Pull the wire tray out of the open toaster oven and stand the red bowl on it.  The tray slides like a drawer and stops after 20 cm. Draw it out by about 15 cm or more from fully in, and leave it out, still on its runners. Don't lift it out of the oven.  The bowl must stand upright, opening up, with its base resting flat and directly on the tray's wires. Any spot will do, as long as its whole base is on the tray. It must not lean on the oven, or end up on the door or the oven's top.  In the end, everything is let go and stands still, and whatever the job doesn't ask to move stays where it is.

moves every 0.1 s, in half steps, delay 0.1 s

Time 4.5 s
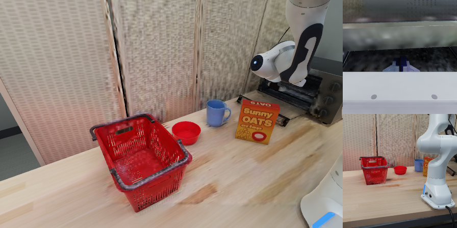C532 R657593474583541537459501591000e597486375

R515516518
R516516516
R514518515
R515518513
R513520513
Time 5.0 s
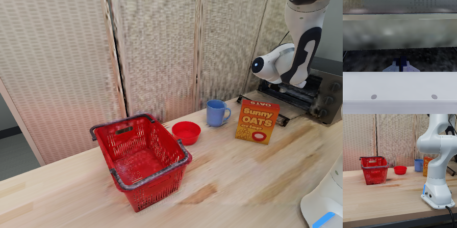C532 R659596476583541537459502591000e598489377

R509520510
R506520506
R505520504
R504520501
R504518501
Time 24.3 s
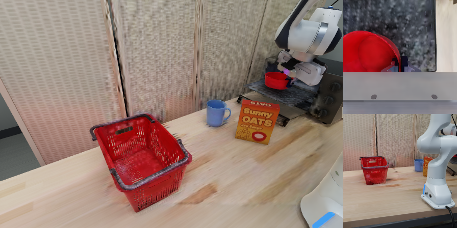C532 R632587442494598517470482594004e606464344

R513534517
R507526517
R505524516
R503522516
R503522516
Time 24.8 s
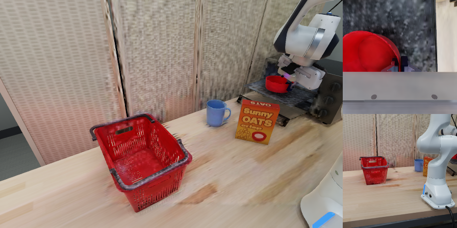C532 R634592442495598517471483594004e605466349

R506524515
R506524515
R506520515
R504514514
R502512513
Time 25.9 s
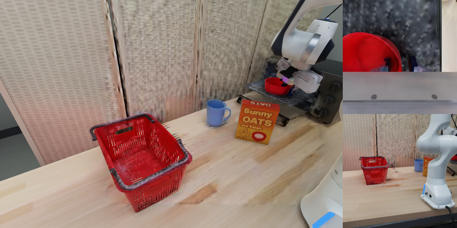C532 R634596444494598518470481594033e605468353

R501496503
R500496500
R498496499
R499498497
R499498497
R499498497
R499498497
R499498497
R499498497
R499498497
R499498497
R499498497
R499498497
R499498497
R499498497
R501472492500502500505
R502446488500502500505
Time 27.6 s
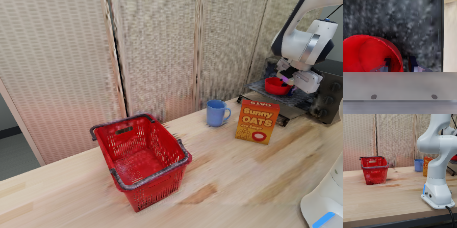C532 R635596445494598518470481593034e605468352

R498414480500500500512
R493394470497502501510
R479384463497502503526
R467382459497504503522
R463398460497504501523
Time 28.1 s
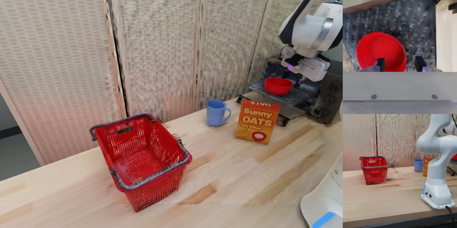C532 R635580444495598520469480593063e607463341

R462414462496504501515
R472448470496504501507
R484476478496504501500
R493496483494504498500
R497506489492504497500
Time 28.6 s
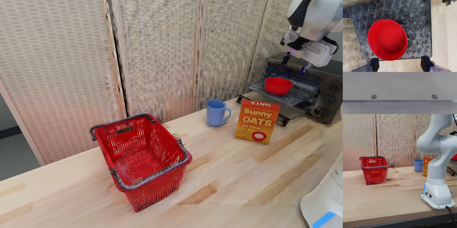C532 R630566440493598521469478592081e610459327

R499508491492504497500
R500506494494504498500
R499504496
hold
hold
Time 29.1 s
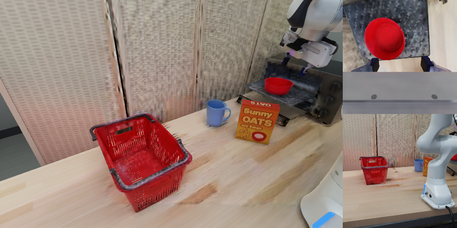C532 R630567439494598519470480593081e611459326

hold
hold
hold
hold
hold
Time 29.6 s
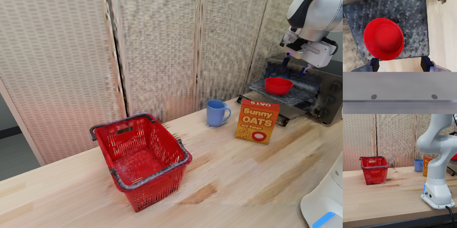C532 R630567439494598518471481594081e611459326

hold
hold
hold
hold
hold
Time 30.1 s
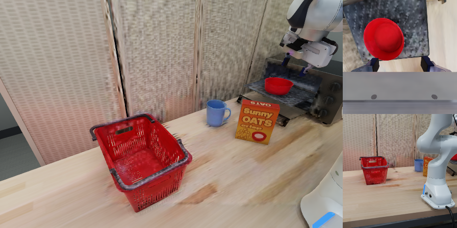C532 R630567439494598518471481594081e611459326

hold
hold
hold
hold
hold
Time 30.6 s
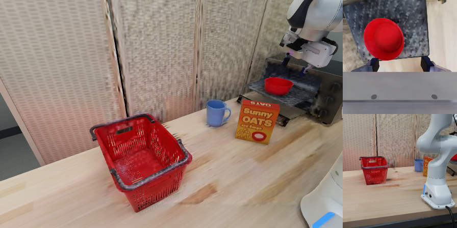C532 R630567439494598518471481594081e611459326

done
